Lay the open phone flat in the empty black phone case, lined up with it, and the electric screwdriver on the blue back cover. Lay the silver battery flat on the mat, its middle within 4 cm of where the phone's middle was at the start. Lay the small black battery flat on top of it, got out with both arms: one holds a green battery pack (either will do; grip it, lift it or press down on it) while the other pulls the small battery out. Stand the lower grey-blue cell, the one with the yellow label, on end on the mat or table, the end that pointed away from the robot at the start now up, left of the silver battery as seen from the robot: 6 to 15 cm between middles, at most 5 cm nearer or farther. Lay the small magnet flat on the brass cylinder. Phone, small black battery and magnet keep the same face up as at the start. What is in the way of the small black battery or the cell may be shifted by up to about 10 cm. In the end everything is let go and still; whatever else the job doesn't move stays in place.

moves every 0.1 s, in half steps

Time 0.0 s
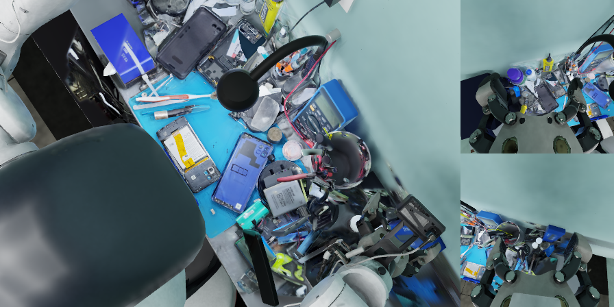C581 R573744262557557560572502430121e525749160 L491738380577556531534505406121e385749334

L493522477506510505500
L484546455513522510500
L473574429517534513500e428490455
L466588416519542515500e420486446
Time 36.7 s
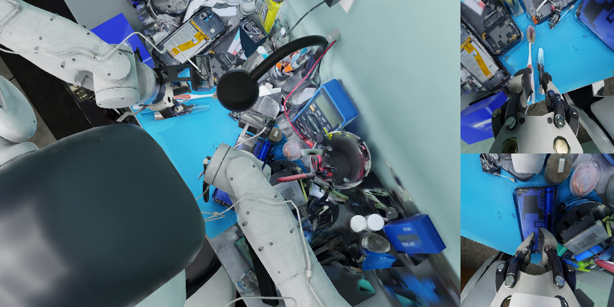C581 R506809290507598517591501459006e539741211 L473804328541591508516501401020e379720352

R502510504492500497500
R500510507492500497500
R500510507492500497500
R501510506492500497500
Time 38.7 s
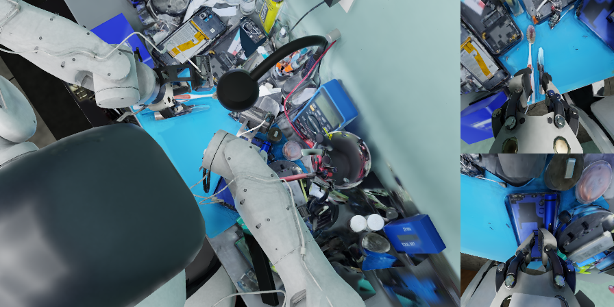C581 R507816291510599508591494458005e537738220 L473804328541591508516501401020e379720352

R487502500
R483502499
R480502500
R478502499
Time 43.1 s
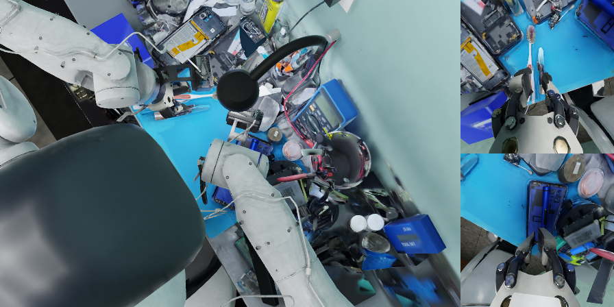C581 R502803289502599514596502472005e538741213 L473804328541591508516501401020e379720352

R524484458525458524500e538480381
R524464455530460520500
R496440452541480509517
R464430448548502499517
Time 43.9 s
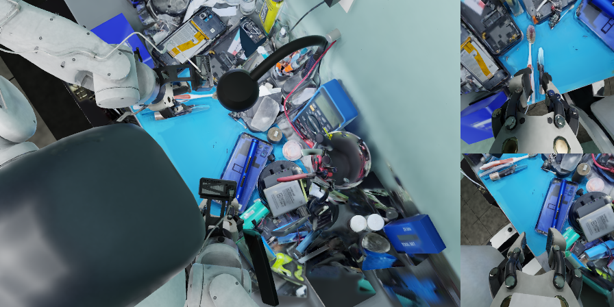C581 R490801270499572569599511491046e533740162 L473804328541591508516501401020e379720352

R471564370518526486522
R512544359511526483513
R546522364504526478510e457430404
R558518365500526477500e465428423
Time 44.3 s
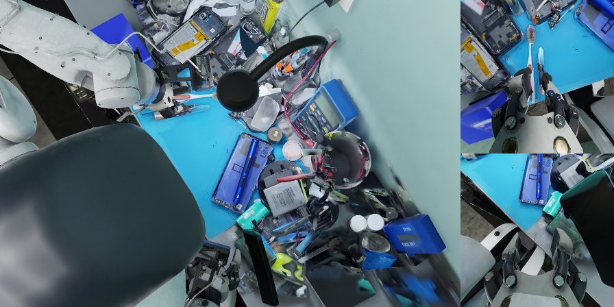C581 R496807245523563574596498472064e524733144 L473804328541591508516501401020e379720352

R542518399499522479500
R521524426496518482500
R501514468499510492500
R493508490
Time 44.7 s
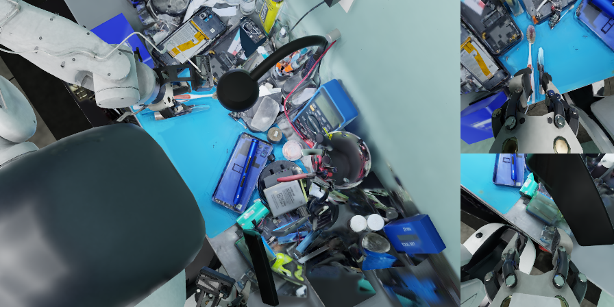C581 R501810233537561570592488462065e521729139 L473804328541591508516501401020e379721351

R494502501 L517510478502500494500
R496502499 L534520456504502488500
L546528430502506484500
Re489498492 L554530426503506482500
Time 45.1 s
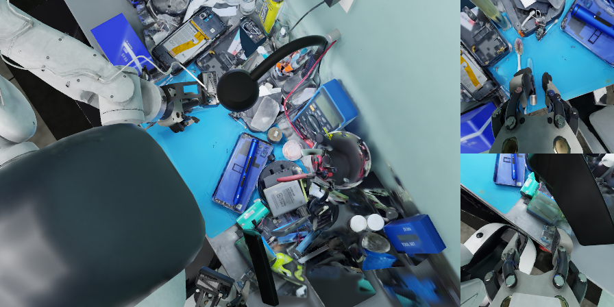C581 R500810233537561570592488462065e521729139 L481808319549586511514504401020e383730349

Re487496490 L559522422505506481510
L562516422505506481510
L566502427505506481521e538576454
L569492432506504479515e537572448
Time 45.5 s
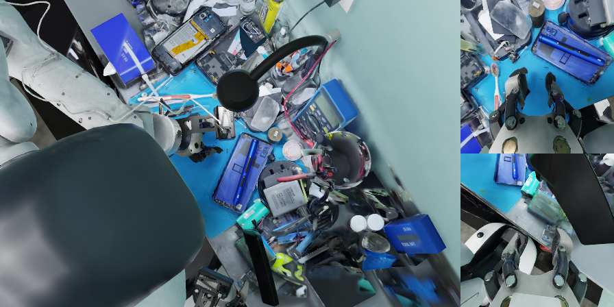C581 R500810232537561570592488462065e520729138 L494809306562577513511508401038e391744342

L570482435505502481525
L570478438506502482518
Re487496490 L577472443507504480532
Re487496490 L578474444509504479523e543552437
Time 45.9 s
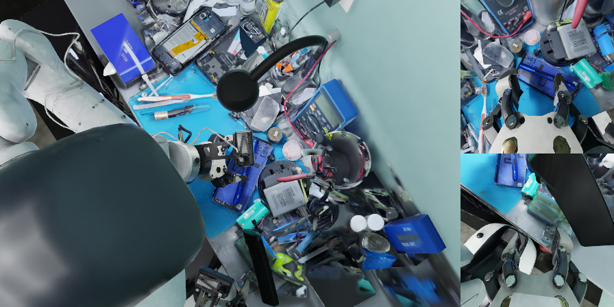C581 R500810233537561571592488462065e519729137 L507805295571569515511511401066e400753334

L583484450513500477540e539556422
L580498451513498480539
R503498502 L572506465510498487529
L565508474506500492511e538526444
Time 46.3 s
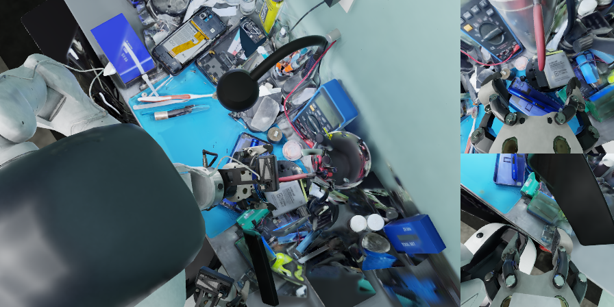C581 R500810233537561570592488462065e518729137 L524803286580556521513518403117e410762321

L540504490504500495500e515516461
Re490496493 L511506496
Re492496494
hold
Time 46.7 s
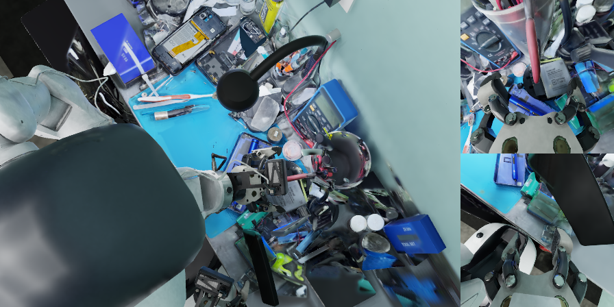C581 R500810233537561570592488462065e517729136 L527803286581555522514519403117e411764317

hold
hold
hold
hold
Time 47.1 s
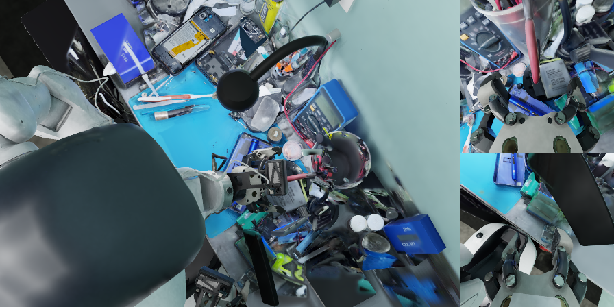C581 R500810233537561570592488462065e517729136 L528803285581555522514519403117e411764316

hold
L504502498500500497500
L506504495
L506508495500498497500
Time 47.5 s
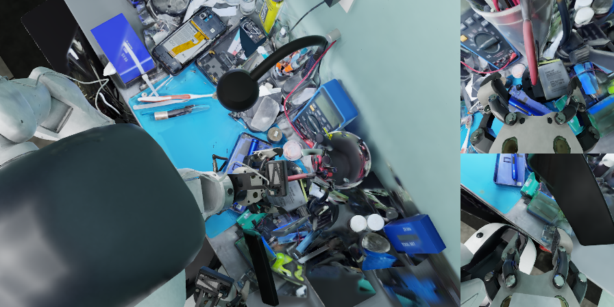C581 R500810233537561570592488462065e517729136 L529803285582553522514519403117e411765315

L504504495e489510472
L504506495501498498500e487510467
L505508494500498497500
L508508493501498496500
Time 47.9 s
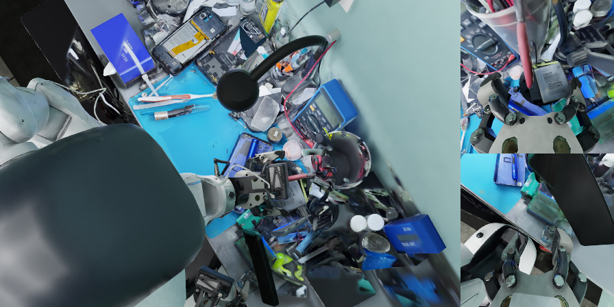C581 R500810233537561570592488462065e517729136 L530804284583551523515519403117e410766311

L505504496
L504504495e493506477
L506504495500498497500e492506471
L505508494
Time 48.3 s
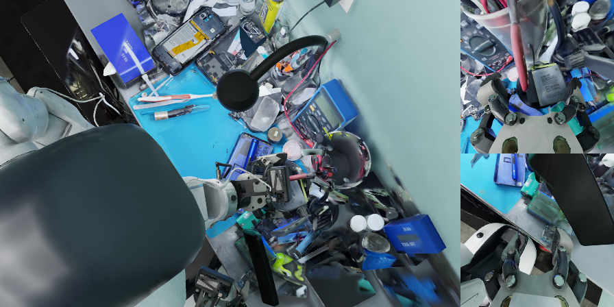C581 R500810233537561570592488462065e517729136 L531805283584549524517519403117e410767307

L502506497
L502506497502500497500
L504508495
L502512494500500497500e491504476
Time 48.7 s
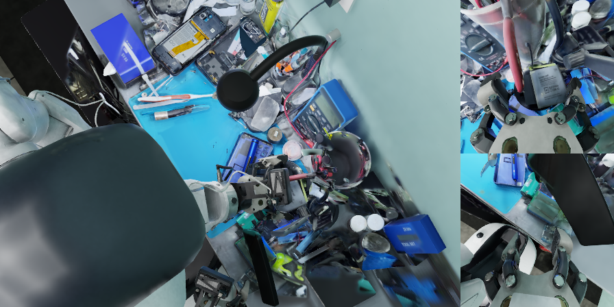C581 R500810233537561570592488462065e517729136 L532806282585547524517519403117e410767305

L500510497e490504477
L495516504
L494508505500500503494
L491500508500500503494
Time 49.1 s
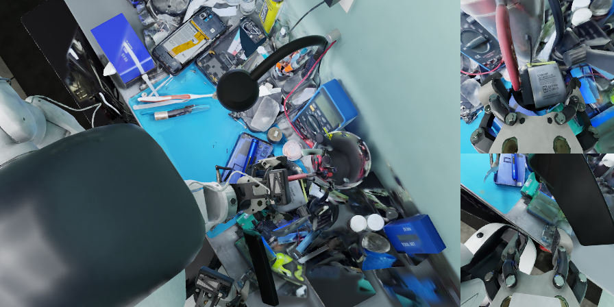C581 R500810233537561570592488462065e517729136 L532808282585548524517518403115e408768303

L492496511500498503490
L492496511500498503493
L490496510499498504488
L488498509498498506491e490500497
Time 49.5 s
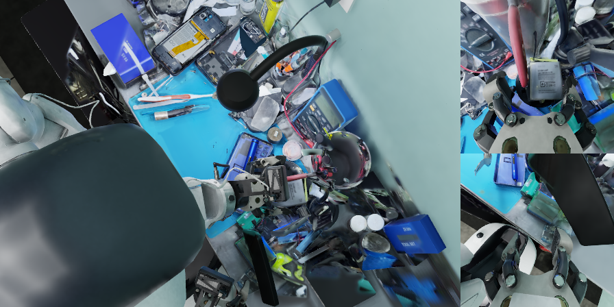C581 R500810233537561570592488462065e517729136 L530807283583549525518518403104e407768304

L488498509500500507487e490500497
L488500509500498507491
L492500507499498504494
L496500505
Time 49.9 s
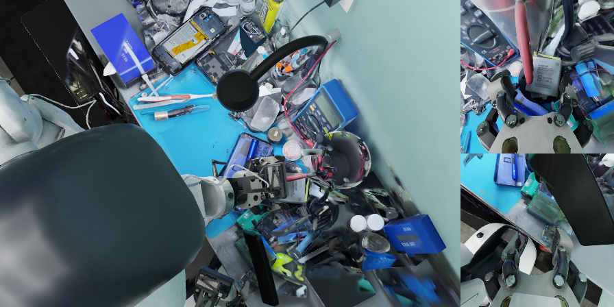C581 R500810233537561570592488462065e517729136 L528807284581553525517519403091e406768304

hold
hold
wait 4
L502500497500510503500
L505500494501522508500
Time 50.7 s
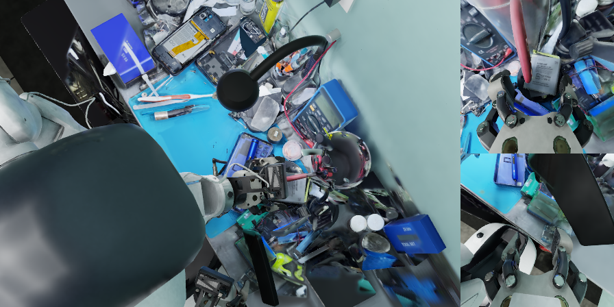C581 R500810233537561570592488462065e517729136 L528808284581555520512518402091e406767305

L507496498503526510494
L511494499503528510494
L510498497500526510492
L510496500501524508495
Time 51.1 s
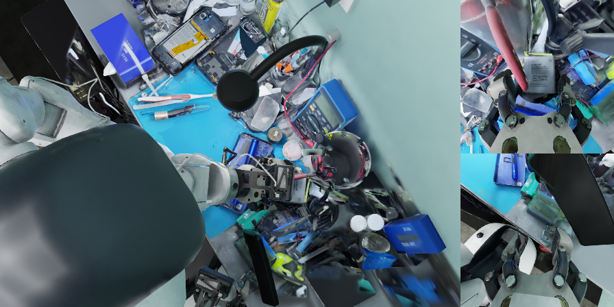C581 R500810233537561570592488462065e517729136 L529808282578562504491519402083e408766312

L506496502502514504467
L506496505502504501469
L502498501500500500480
L503498500500500500482
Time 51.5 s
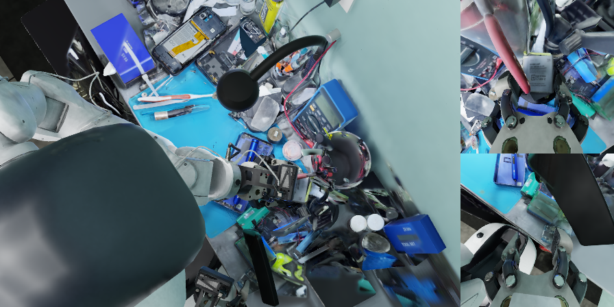C581 R500810233537561570592488462065e517729136 L530808282578563502487519403069e409765315

L503498500501500498482
L502498501501500498482
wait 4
L498492503
L495484506
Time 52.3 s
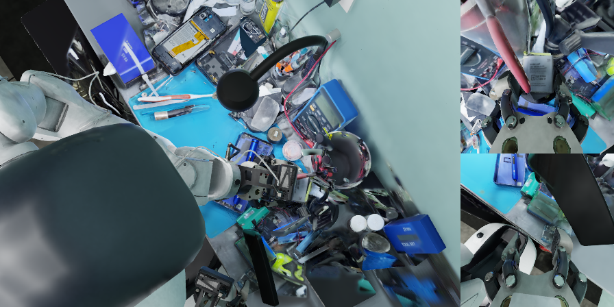C581 R500810233537561570592488462065e517729136 L529807283578563502487520403069e408765315

L472478517497500498490
L451480525494500498490
L434480520491498496490
L430472512486498492490
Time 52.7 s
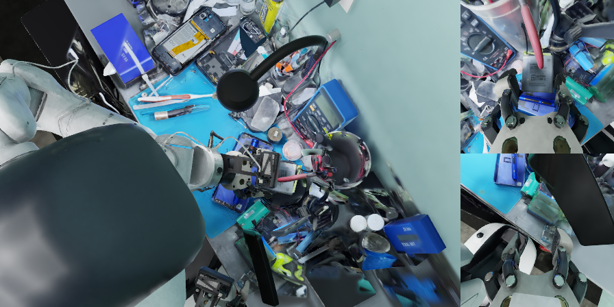C581 R500810233537561570592488462065e517729136 L520802287580560500488515402069e398761320

L424482510486498492490
L422492513491496496490
L421510515496496502490
L422516516499496504490
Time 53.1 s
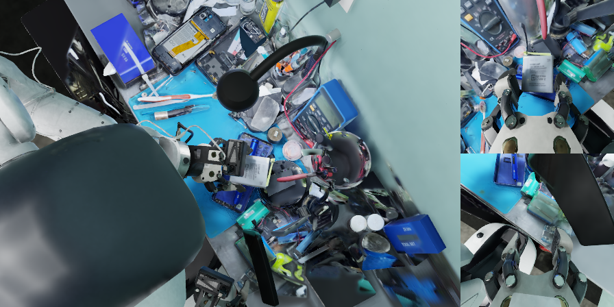C581 R500810233537561570592488462065e517729136 L506800290582557499491511401069e383754324

L423524519501496506490
L424524517501496508490
L423526519501496508490
L425522519502496507490
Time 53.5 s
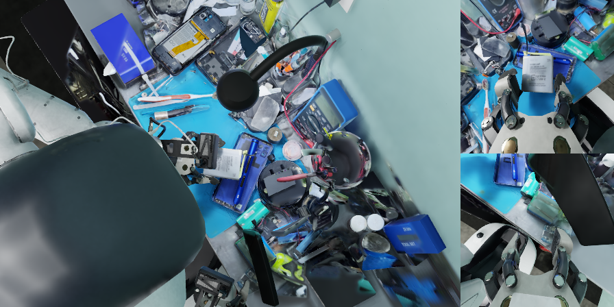C581 R500810233537561570592488462065e517729136 L491804295580560502494512401069e372746327

L423526519502496507490
L425526519502498507490
L439538514502498507490
L453546509501498506490e479486489
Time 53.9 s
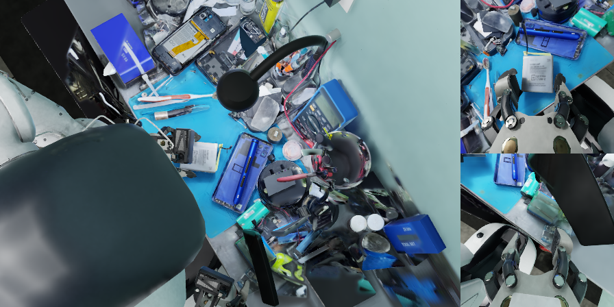C581 R500810233537561570592488462065e517729136 L479810298578562505496514401069e366738329

L472534504e487496487
L487516500
hold
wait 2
L495510496
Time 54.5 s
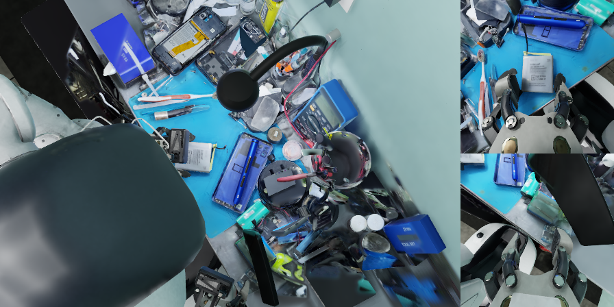C581 R500810233537561570592488462065e517729136 L477813299577563506496513401069e365738328

L492518497
L492516497500500500514
L495508496500500500510
L497502498499500502507
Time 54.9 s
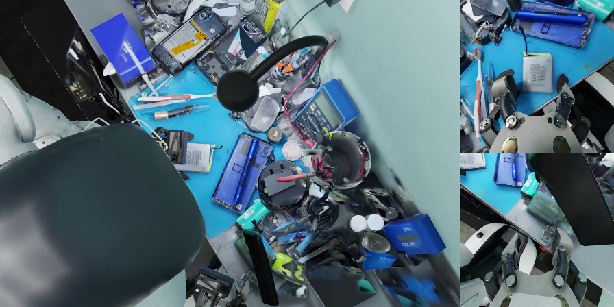C581 R500810233537561570592488462065e517729136 L476815298578563506496513401079e364738327

hold
hold
hold
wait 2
L502472491500508500500
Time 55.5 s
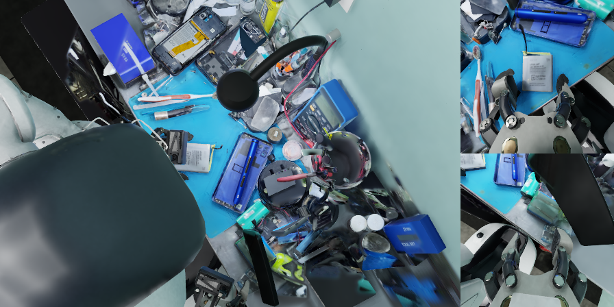C581 R500810233537561570592488462065e517729136 L476815298577564505495513401079e365738328

L503442482501516498500
L525440461504536495500
L541456443505552494500
L551470440505558494500
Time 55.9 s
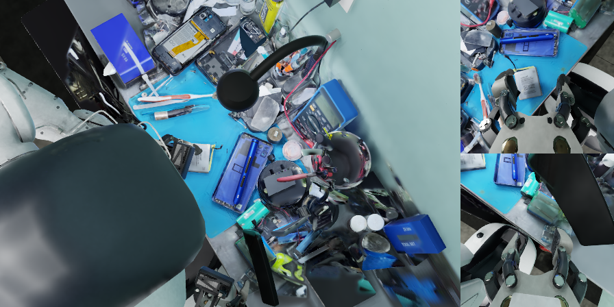C581 R500810233537561570592488462065e517729136 L480806288576562483467514407079e368736333

L553478440505560494500
L557482443506560492495
L555484444506560492495
L559488442505558494493
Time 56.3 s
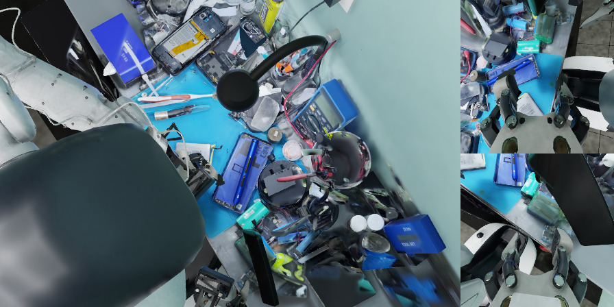C581 R500810233537561570592488462065e517729136 L489803274563561452430518431074e380743336

L561490436503558492495
L558500434503540492500
L553512437502524494500
L529510459501512498500
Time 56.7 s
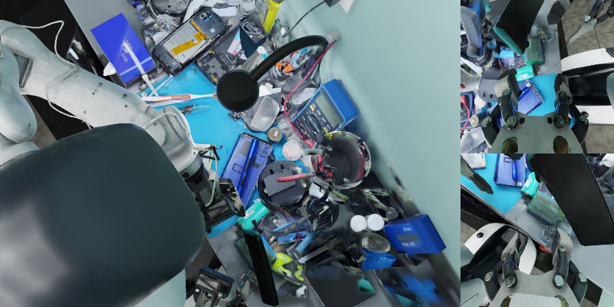C581 R500810233537561570592488462065e517729136 L498803262552560439416522451070e395752334

L513502490
hold
Le496504492
Le496504492
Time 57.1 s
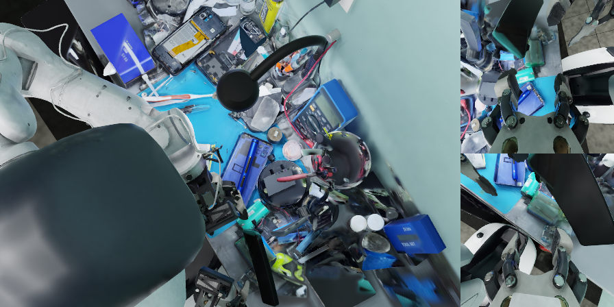C581 R500810233537561570592488462065e517729136 L499804261551560438415522452070e397754333

hold
hold
hold
L521506489493498502500
L541512479489498504500
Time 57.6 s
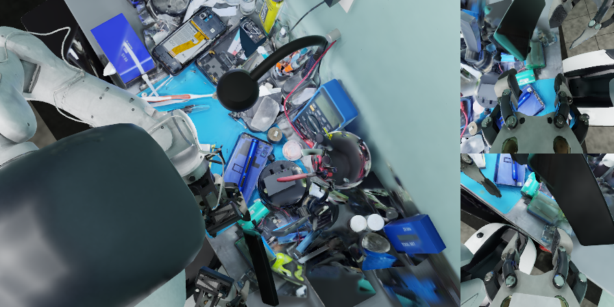C581 R500810233537561570592488462065e517729136 L502805259551559437415520451070e399755331

L546518472492500501500
L542522472495504496500
L526526472500506493500
L519526479506504489500
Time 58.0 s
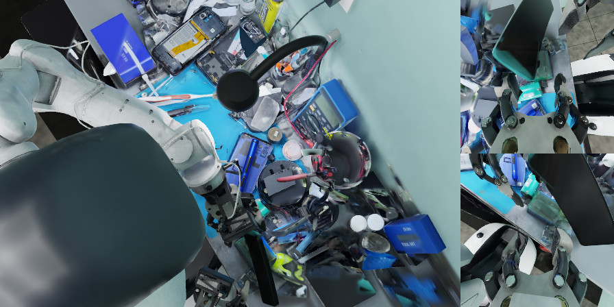C581 R500810233537561570592488462065e517729136 L509808255551556435415521452070e406759328

Re489496492 L512524481506504489500
Re487496490 L508520483506504489500
L505518486504502491500
L504516485504502491500
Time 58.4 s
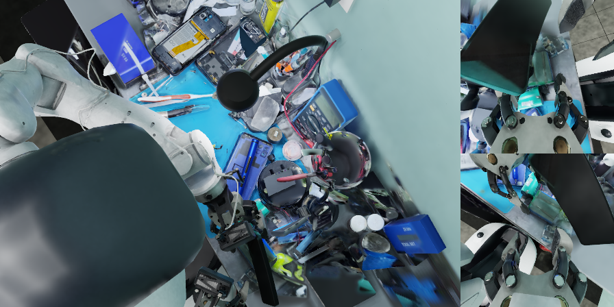C581 R500810233537561570592488462065e515729135 L511813252554554436416531455070e408760326

L502510491502502494475
L499504494500502500475
L500502500500500500484
L499502502500500500488
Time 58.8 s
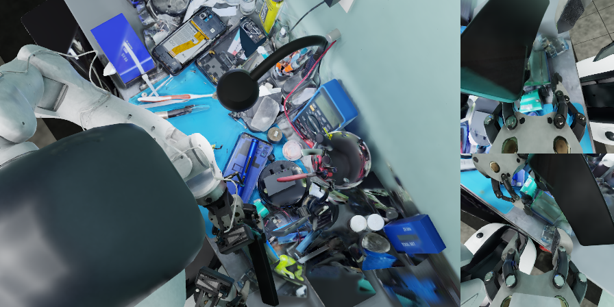C581 R500810233537561570592488462065e515729135 L511813250555554436416532456057e408760325

L499502502500500500488
L499502502500500500488
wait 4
L502492504496502505490
L505482506490504510490
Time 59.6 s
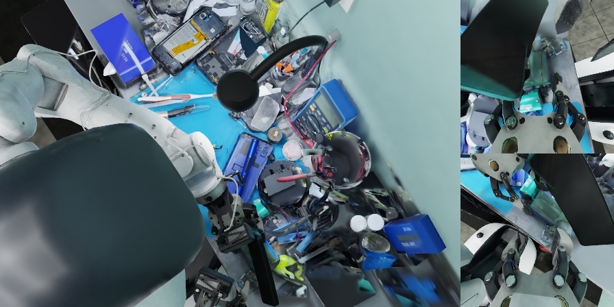C581 R500810233537561570592488462065e515729135 L511813251552554434415529456057e408760326

L509472512487504510490
L511466516487502507490
Re487496490 L506464522491500508490
Re486496489 L499464527496496509490
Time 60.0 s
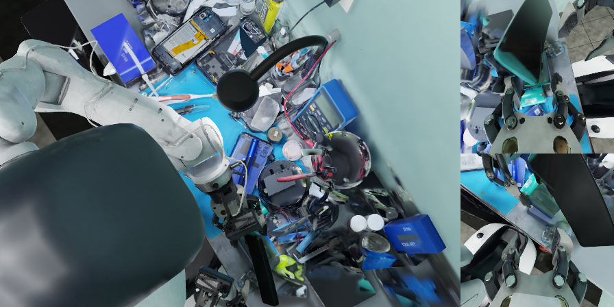C581 R500810233537561570592488462065e514729135 L511808254547553430413518455057e409759328

R507506518504504498500 L490466536505492506490
R514510541506506495500 L481474541512490504490
R523512555509508492500 L476480545515492504490
R528510559510510490500 L475482546518492503490
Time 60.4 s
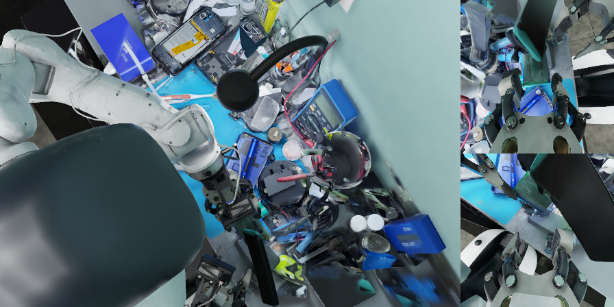C581 R502812241541556571590487458065e509737137 L506805264549562439415519451057e404756332

R526510552508510489500e443554512 L477486550519492502490
R523508545508510489500e436550509 L476486547518494503490
R524508534506512489500 L488490526512496501490
R521508531504512488500 L499488504
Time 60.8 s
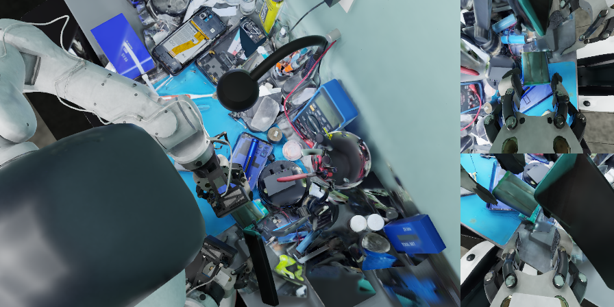C581 R505813249549550572587484453065e501746140 L503804272549569448416522450057e399753335

R513506515502508494500e461524508 L502492494
R506504502e472506497 L501494496
R507506490 L501494496
R505504494 L502494497
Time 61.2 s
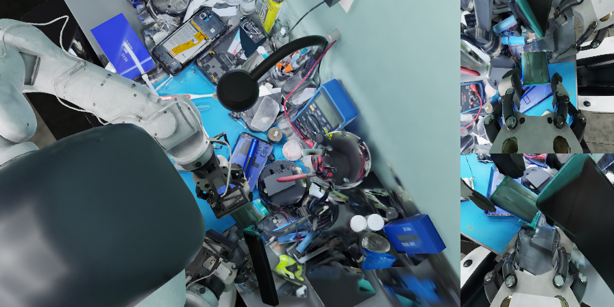C581 R506814252552547571585483450065e497749141 L503804272550569448416523450057e399753335

R505504494 L502496497
R505504494
R504502495
hold
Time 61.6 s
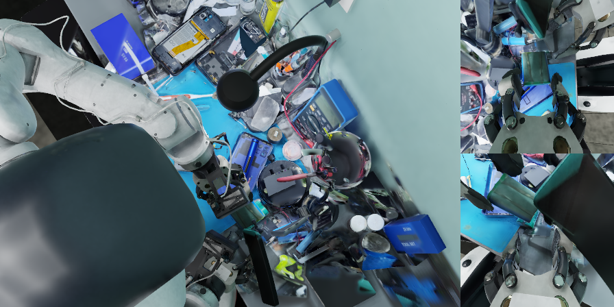C581 R507814252552548571584482450065e497749141 L503804272550569448416522450057e399753335

hold
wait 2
R500502500
R500506503
R500508503
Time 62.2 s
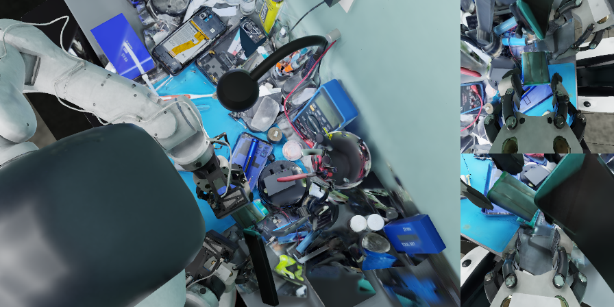C581 R506815252552548571585482450065e496749141 L503803271550569447416523450057e399753335

R502506501e463502492
R503506500e457500490
R500510493
R500508497
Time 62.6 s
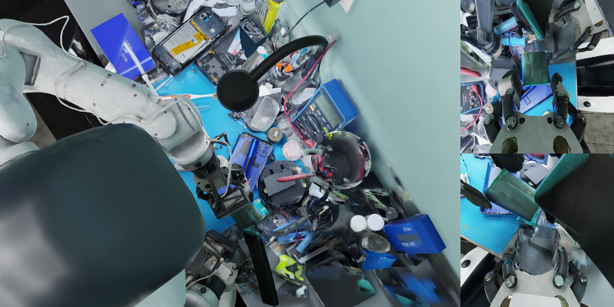C581 R507816252552548571584482449065e490750140 L503803271550569447416523450057e399753335

R500508500
R500510497e470500497
R500500500
R500500500500500500500
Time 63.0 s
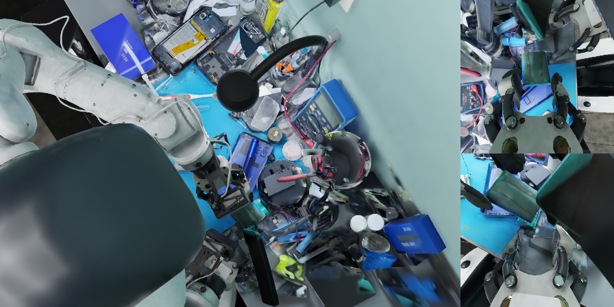C581 R507815253552547571585482450065e487750139 L503803271550569447416523450057e399753335

hold
hold
hold
Re513502503
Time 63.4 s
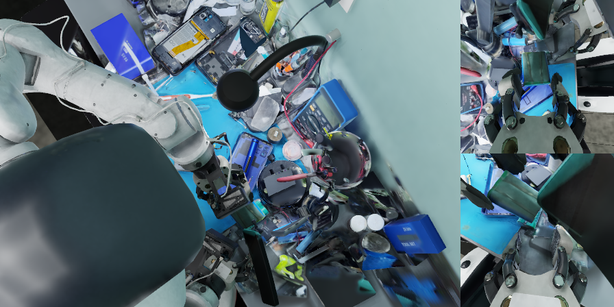C581 R507815253552547571585482450065e487750139 L503803271550569447416523450057e399753335

R506500502
R509498502497500500500e486502499
R511500508e473504502
R510500513
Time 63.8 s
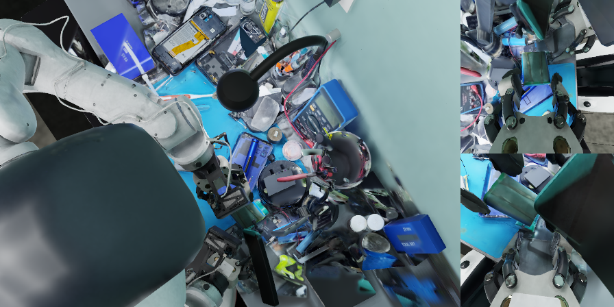C581 R508815254552548571585482450065e486750140 L503803271550569447416523450057e399753335

R510500513
R513500513
R514500511
R511502508e487508507
